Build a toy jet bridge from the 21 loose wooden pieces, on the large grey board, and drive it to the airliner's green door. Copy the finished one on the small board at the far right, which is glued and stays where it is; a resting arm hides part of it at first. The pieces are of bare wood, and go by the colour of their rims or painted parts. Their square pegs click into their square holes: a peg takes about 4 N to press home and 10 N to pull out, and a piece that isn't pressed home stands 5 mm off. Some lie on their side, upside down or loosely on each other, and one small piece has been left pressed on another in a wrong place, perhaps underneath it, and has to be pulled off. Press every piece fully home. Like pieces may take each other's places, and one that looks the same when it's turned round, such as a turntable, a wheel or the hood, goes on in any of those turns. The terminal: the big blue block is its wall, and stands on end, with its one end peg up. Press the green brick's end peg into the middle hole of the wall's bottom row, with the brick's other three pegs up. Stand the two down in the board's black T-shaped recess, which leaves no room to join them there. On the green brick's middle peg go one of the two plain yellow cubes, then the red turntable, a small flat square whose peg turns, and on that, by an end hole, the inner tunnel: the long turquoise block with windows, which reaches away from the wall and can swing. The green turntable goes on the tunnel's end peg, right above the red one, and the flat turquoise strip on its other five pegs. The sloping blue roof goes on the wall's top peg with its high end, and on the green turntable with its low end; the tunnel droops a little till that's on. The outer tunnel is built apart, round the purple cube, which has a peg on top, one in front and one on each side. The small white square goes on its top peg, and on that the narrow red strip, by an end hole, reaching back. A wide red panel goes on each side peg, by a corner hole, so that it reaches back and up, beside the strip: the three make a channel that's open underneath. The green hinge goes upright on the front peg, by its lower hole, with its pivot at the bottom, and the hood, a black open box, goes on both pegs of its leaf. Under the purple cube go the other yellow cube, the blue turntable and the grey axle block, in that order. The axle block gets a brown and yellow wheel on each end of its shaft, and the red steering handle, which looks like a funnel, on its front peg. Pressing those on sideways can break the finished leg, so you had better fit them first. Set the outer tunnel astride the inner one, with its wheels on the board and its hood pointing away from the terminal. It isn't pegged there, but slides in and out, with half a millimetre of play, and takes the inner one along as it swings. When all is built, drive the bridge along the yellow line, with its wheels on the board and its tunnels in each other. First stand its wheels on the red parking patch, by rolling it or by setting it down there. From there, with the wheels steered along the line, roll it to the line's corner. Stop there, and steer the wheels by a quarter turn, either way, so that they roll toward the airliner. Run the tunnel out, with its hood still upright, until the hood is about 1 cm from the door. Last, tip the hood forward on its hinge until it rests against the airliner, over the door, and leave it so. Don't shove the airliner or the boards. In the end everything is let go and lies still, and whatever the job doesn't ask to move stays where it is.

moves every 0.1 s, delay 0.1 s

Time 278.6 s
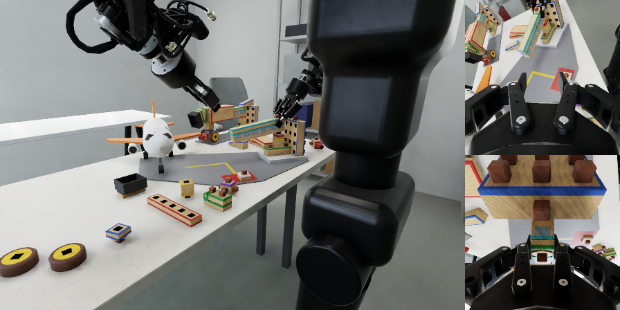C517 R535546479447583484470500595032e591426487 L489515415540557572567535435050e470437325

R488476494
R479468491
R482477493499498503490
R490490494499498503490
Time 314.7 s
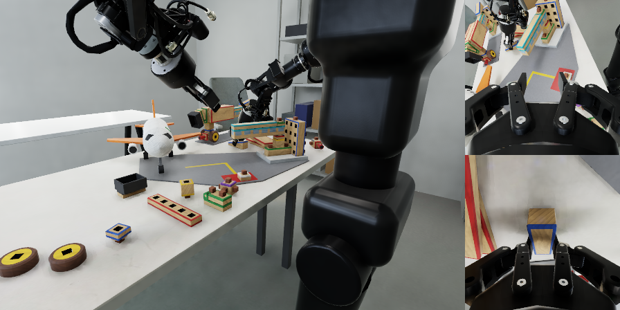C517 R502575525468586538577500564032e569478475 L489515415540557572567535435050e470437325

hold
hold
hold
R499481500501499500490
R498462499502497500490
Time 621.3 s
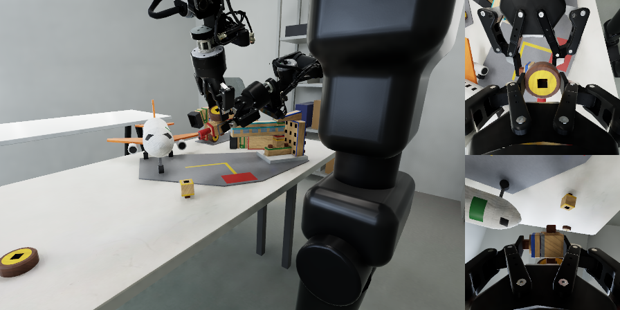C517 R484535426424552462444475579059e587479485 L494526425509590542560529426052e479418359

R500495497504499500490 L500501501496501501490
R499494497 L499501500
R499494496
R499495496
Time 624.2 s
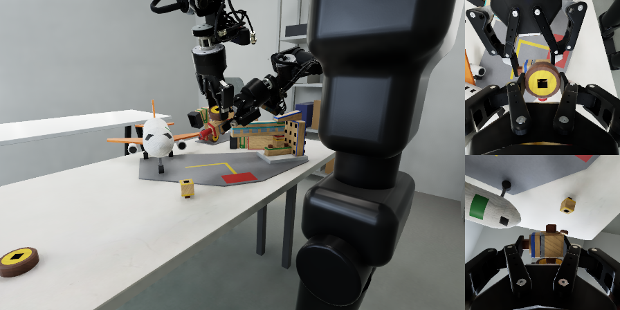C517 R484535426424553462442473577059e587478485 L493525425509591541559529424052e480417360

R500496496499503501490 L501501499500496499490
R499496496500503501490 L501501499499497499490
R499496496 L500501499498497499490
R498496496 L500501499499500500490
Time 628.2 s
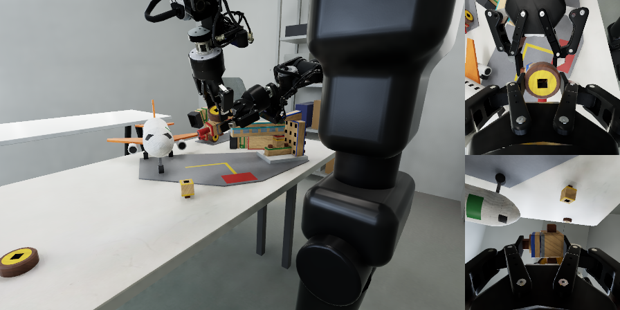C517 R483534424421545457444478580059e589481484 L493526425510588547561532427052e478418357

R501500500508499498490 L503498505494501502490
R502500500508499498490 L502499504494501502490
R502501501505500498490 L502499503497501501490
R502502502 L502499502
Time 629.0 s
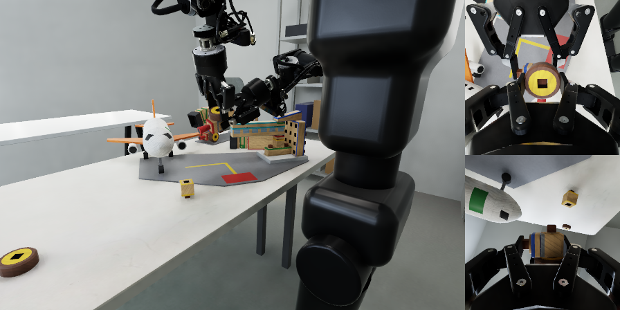C517 R483533424423550461443473578059e587478485 L494526425508591541560528425052e480417361

R501504502
R501504502
R501503502
R501503502
R501503501
R501503501
R501502501
R501502501
R501502501
R501502501
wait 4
R500500499501500498490 L500501500
R500498498502501497490 L501503500
R499495496502500498490 L501504499499501500490
R498492494501498500490 L501504498498501501490
R497492494 L500503499
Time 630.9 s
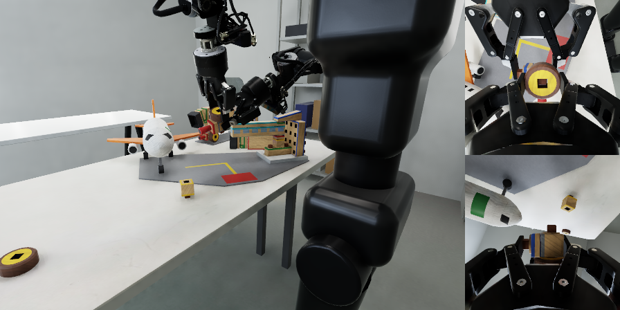C517 R484534425425554463442473577059e586478485 L494527425508591540559528424052e480417362

R496492494499498502490 L500502498499501500490
R496491494499498503490 L500502498499501499490
R497491494498499504490 L500502498500499498490
R497492493497501505490 L500502498501498498490
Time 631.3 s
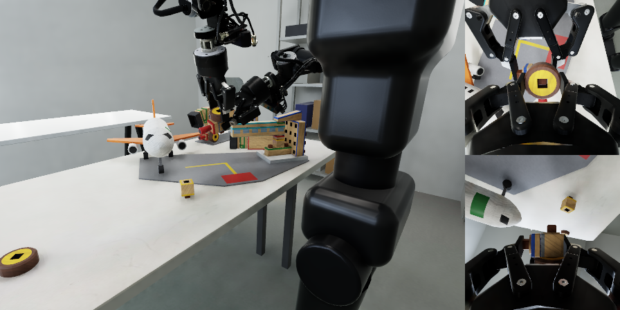C517 R484534425424554463443472577059e586478485 L494526426509591541559528425052e480417362

R497492493497501503490 L500502498
R499492493 L501502497500499501490
R498492493 L500502498499500501490
R497491493499498502490 L500502498
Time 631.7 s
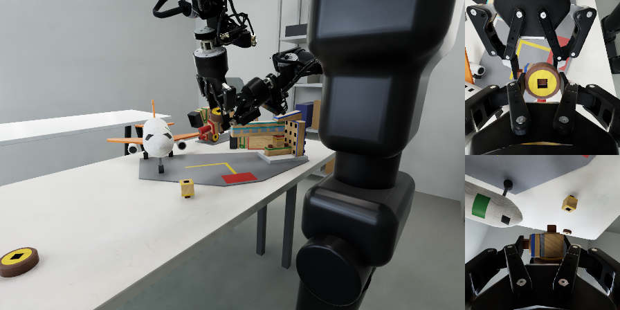C517 R484534425424553463444473578059e586478485 L494527425508591541560528425052e480418361

R497491494 L500502498
R497492494 L500502498
R497492494 L500502498
R497492494 L500502498
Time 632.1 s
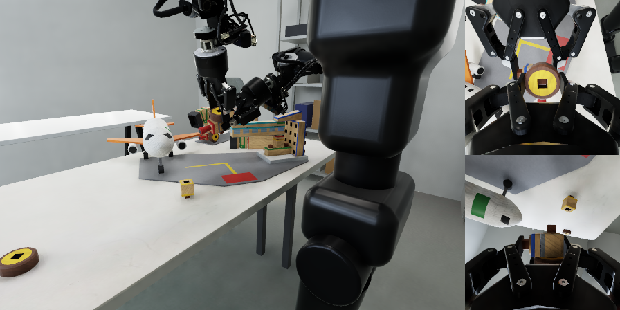C517 R484534425424553463443473578059e586478485 L494527425508591541560528425052e480417361

R497492494 L500502498
R497492494 L500502498
R497492494 L500502498
R497492494 L500502498
R497492494 L500502498
R497492494 L500502498
R497492494 L500502498
R497492494 L500502498
R497492494 L500502498
R498494496500499500490 L499501498
R499497498501500499490 L499500499
R499499499501500498490 L499500499
R500502500501501498490 L499499499
R500504502502501497490 L498499499
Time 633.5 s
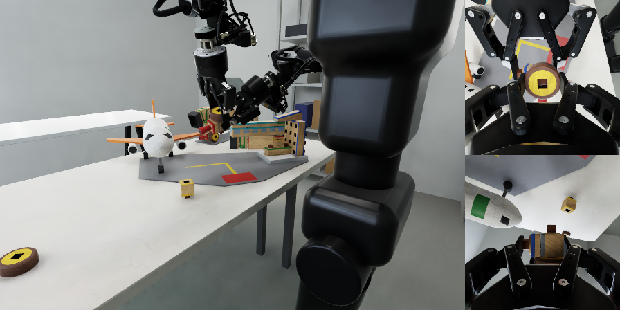C517 R484534425425556465443473578059e585477485 L494526425508591540560528425052e480417361

R501503502 L499499500
R501503502
R501503502
R501503502
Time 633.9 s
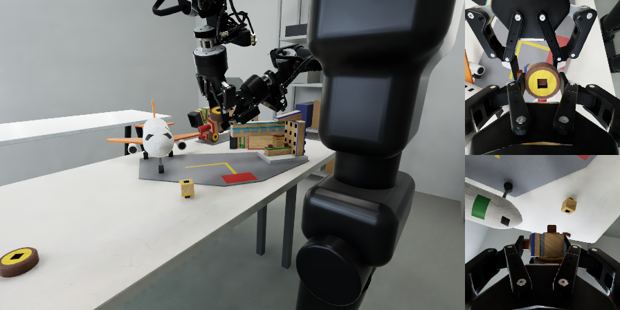C517 R484534425426557465443473578059e584477485 L494526425508591540560528425052e480417361

R501503501
R501503501
R501503501
R501503502
R501503502
R501503501
R501503501
R501503502
R501503502
R500501500 L500500499
R500499498500500500490
L500500499500500500520
L500501499500500500520
L494491491500499500524
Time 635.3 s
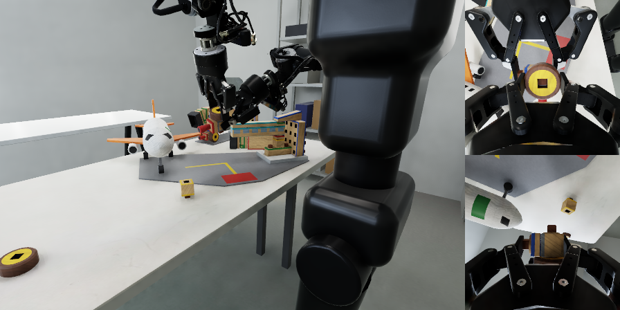C517 R484534425426557465443473578059e584477485 L494525425508591541560528425069e480416359

L486481480499498500511
L488485485500498501505
R498497501504498504490 L483500487500497502500
R497495502507495507490 L476512481498496502500
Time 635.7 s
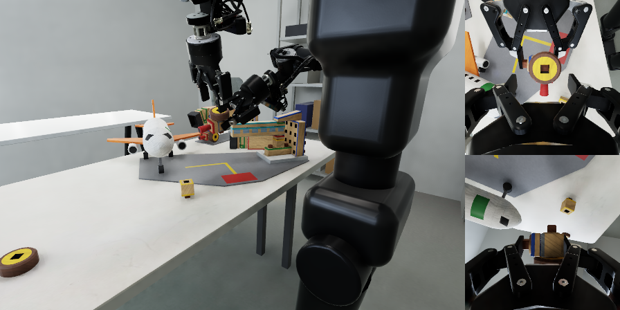C517 R484534425425557465442471576059e584476485 L489521421506591541561529426077e480414354

R497494503508495507490e497490503 L470516478497495501500
R498496504506497505490 L480512485498496501500
R498495503507497505490 L481512484498496501500
R498495503508496506490 L476515479497497502500
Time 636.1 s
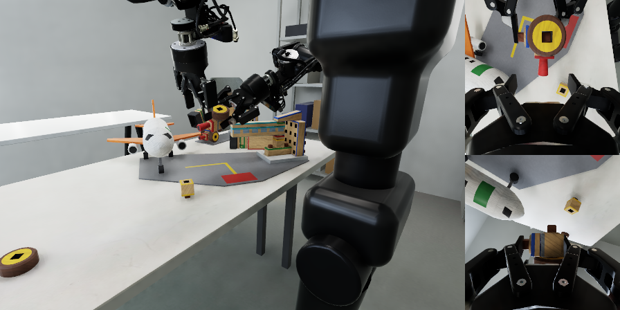C517 R483531425423553466440457568059e583474485 L478526414502592539564529429077e478416351

R498494503509495508490 L471517475497496502500
R499496503506496505490 L482512483498497501500
R499496503506496505490 L482512482497497502500
R498494503508495507490 L477514478496497503500
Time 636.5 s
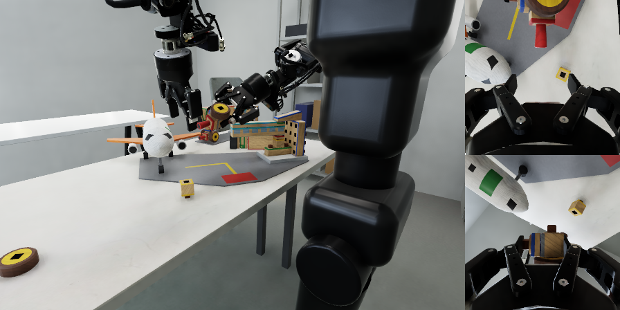C517 R482530425421550465440447560059e583472486 L471530409498593537565529430077e476419349

R498494503509495507490 L473517474496497503500
R498496502506497504490 L483512482497498501500e494509492
R498495502506497505490 L483512481497498501500
R499494502508495506490 L478514477496498503500
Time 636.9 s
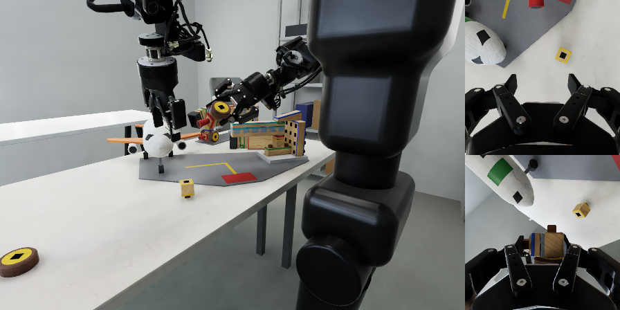C517 R481528426419548466441437551059e583471486 L462535402494594534566529431077e474421347

R499494502508494507490 L474517471495497503500
R499496503506496505490 L484511480497498502500
R499497503506497504490 L484511479496499502500
R498494503508496506490 L480513475495500502500
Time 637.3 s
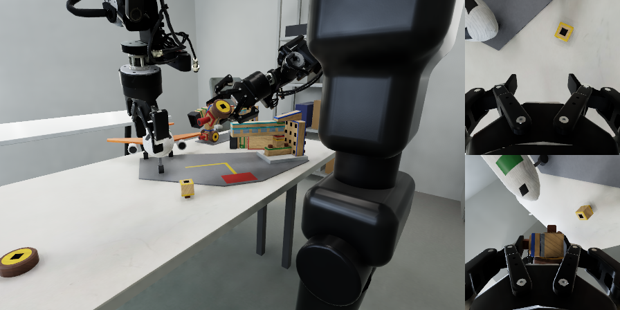C517 R481526425418545464443428540059e582469487 L454539394490595530566529431077e472424346

R498493502509494507490 L476516469493499503500
R499496502506496505490 L485512478495499502500
R499496503506496505490 L486511478495499501500
R499496502508495506490 L481513474494500502500
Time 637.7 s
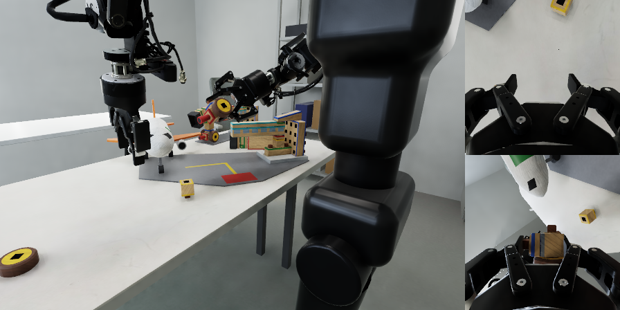C517 R481524425418542462446421528059e582467487 L446544385487596524565527429077e471427346

R499495503509495506490 L477515468493500503500
R499496503506497504490 L486511478495500502500
R499495502506496505490 L487510477495501502500
R500495501508494506490 L483512473493502502500
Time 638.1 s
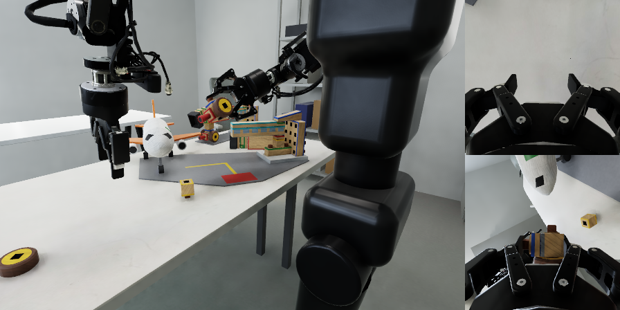C517 R481523425417540460451415516059e581465487 L438548377483597518564525427077e470430346

R499495502509494506490 L479514467492501502500
R499496503506497504490 L486510477494501501500
R499496503506496504490 L487510476494501501500e498508510
R500496502508495506490 L483511472492502502500e498511513
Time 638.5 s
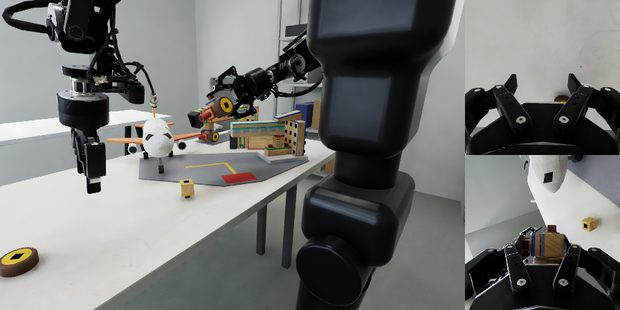C517 R481521424418539458455411504059e580462488 L431552367481598511562521424077e469434347

R499495502509494507490 L480512466490503503500
R500497502506496504490 L488509477494502501500
R499497503506496504490 L488509476493502500500
R500496502508495505490 L483510471491503501500
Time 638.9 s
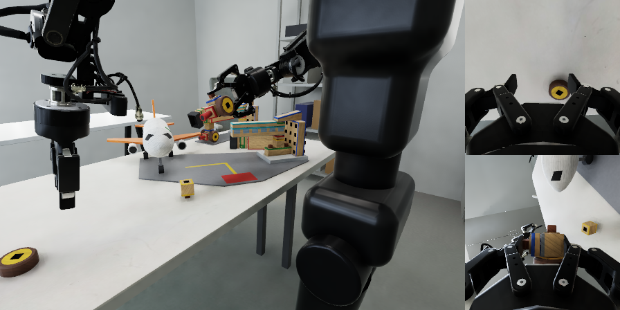C517 R481520424419538455463408490059e580460488 L423555356478598501558514420077e468439350

R500496502510494506490 L480511466490503502500
R500496502507496504490 L488509475493502501500e499515510
R500496502507495505490 L490513477493502500500e499520511
R501496501510493507490 L486518475492504500500
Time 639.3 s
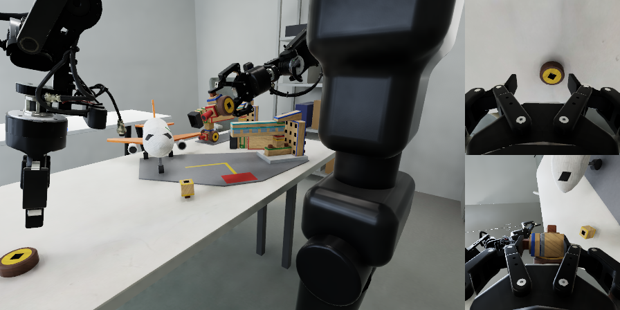C517 R482519423420537453471407476059e579457488 L416560347476597493555508417077e467446352

R500497503509494505490 L489517475493503501500
R500496503511493506490 L496510484496501500500
R501495502514491508490 L500504494
R502496502515491508490 L501501497e501503507
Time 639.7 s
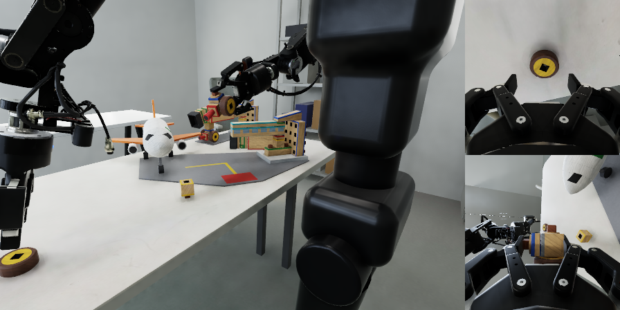C517 R482517423423538450483411458059e578453487 L414563342476596490554505416077e467452353

R501496502515491508490 L502502498e501502508
R502496502515490508490 L501501498
R502496502515490508490
R502497502515490508490 L500500498
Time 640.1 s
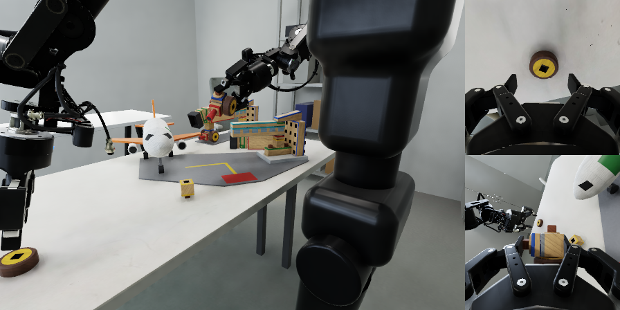C517 R484517423426541447498420440059e577449487 L414563342476596489553504415077e467452354

R501497503515490508490e499490499
R501498503516490508490
R502498504516490507490
R502498504516490507490
